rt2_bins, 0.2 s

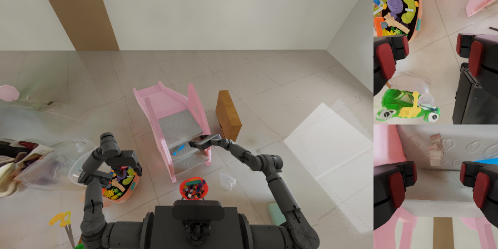R 749 -32 399, 54 37 -76, -56 83 1, 105. L 384 441 520, 1 2 -100, 1 -100 -2, 106. Camera -65 25 1623, 63 2 -77, 2 -100 -1

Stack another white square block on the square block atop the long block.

0 126 128 133 129 128 128 0 128 128 128 128 128 128 0
